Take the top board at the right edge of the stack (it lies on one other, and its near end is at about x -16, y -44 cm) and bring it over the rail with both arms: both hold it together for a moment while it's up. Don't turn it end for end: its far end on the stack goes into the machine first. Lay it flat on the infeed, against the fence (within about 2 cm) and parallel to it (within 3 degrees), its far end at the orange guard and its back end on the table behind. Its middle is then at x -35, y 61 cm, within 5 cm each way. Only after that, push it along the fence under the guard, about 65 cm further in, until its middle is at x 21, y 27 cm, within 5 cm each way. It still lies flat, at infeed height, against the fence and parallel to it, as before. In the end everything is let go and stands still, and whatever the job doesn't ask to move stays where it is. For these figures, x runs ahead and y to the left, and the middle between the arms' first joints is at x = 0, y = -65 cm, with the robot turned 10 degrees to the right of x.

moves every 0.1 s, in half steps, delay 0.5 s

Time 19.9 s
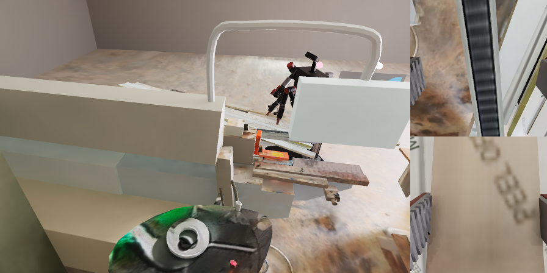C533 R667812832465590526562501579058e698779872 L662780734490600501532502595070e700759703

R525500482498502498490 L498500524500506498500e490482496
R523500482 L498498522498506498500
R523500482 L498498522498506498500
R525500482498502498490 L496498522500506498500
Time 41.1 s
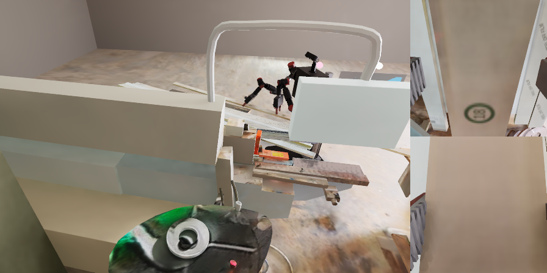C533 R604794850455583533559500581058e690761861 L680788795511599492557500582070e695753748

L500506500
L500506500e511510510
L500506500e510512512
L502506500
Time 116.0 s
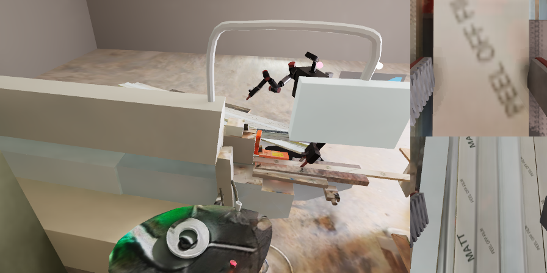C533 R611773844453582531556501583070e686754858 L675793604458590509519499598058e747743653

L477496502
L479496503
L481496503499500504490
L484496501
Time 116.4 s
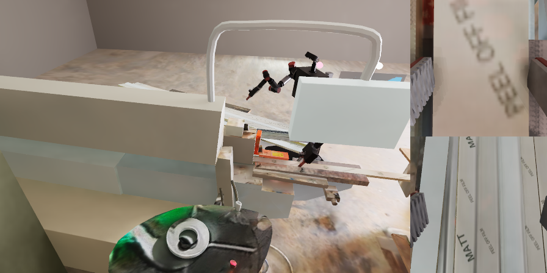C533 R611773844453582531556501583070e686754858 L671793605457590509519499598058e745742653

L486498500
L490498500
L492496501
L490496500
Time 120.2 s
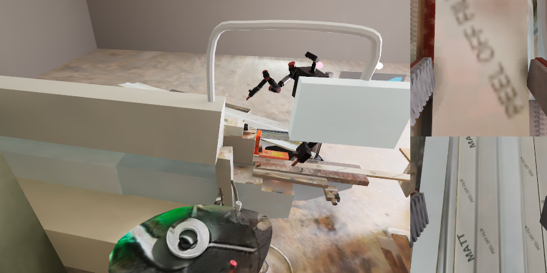C533 R611773844453582531556501583070e686754858 L660793607453588510519499598058e738740654

L493494495
L498498498
hold
hold
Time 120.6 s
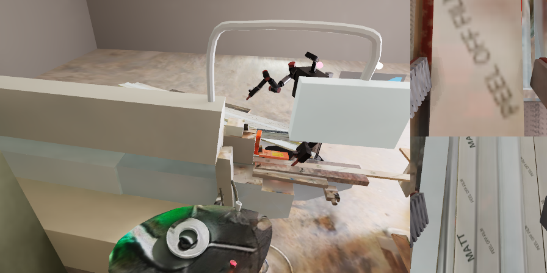C533 R611773844453582531556501583070e686754858 L660793608452587510519499598063e738740654

hold
L496500497
L497498495
L497498495498502502500
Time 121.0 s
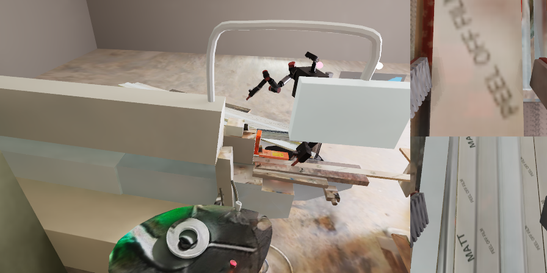C533 R611773844453582531556501583070e686754858 L660793608452587511519498598063e738740654

L497498495
L498500498
L503488496
L507478495
L509474495
L511472494
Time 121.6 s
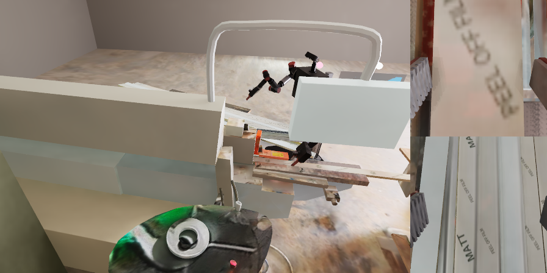C533 R611773844453582531556501583070e686754858 L660793608452587511519498598062e738739654

L512476498
L512476498
L512476498
L511476498
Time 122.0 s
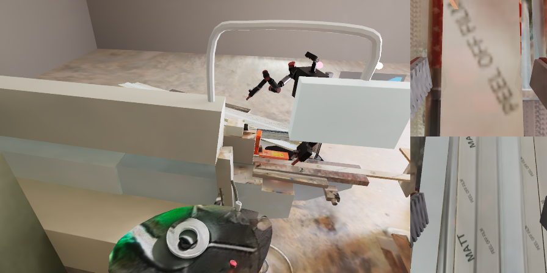C533 R611773844453582531556501583070e686754858 L660789607451587510519500598062e739739654

L506486499
L508486501500500500507
L510478504500500500507
L510476504
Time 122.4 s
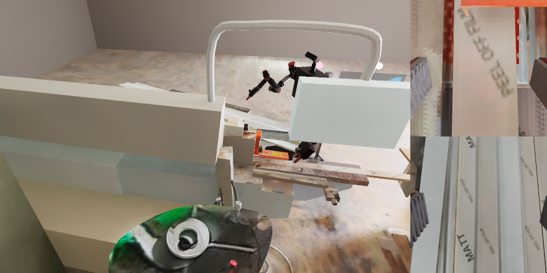C533 R611773844453582531556501583070e686754858 L662783606451586509519501598063e740737653

L509476506
L510476504
L510476504
L510476504
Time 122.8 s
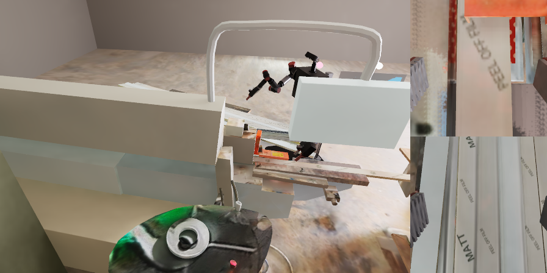C533 R611773844453582531556501583070e686754858 L663778606450586509519501598068e741736652

L512476504
L508484503
L502496500
hold
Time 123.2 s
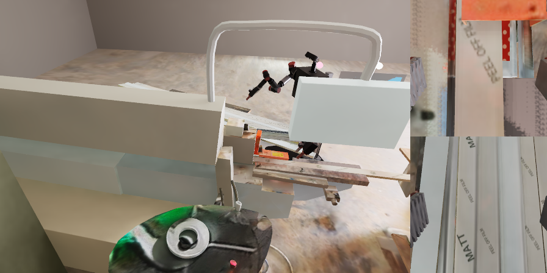C533 R611773844453582531556501583070e686754858 L665772607450586509519501598069e742734651

hold
hold
hold
hold
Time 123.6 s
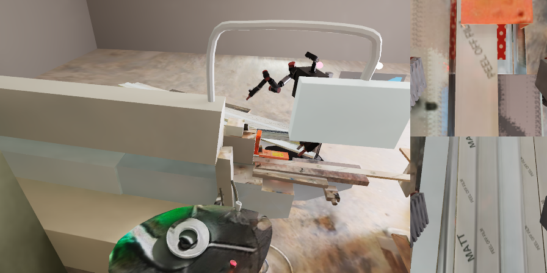C533 R611773844453582531556501583070e686754858 L666769607450586509519501598069e743733651

hold
hold
hold
hold
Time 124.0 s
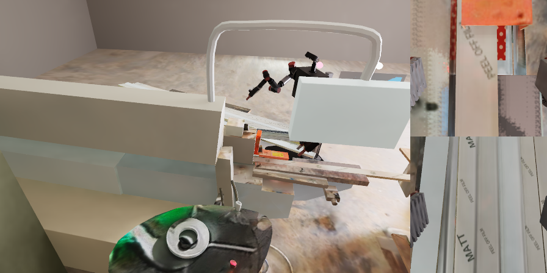C533 R611773844453582531556501583070e686754858 L666768607450586509519501598069e743733651

hold
hold
hold
hold
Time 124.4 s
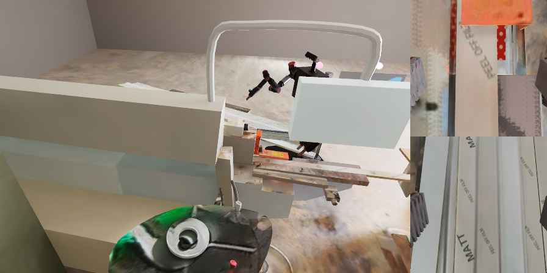C533 R611773844453582531556501583070e686754858 L666769607450586509519501598069e743733651

hold
hold
hold
hold
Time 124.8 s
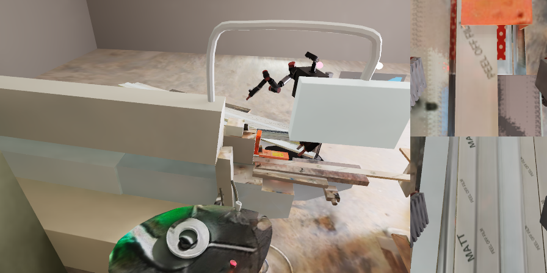C533 R611773844453582531556501583070e686754858 L666769607450586509519501598069e743733651

done
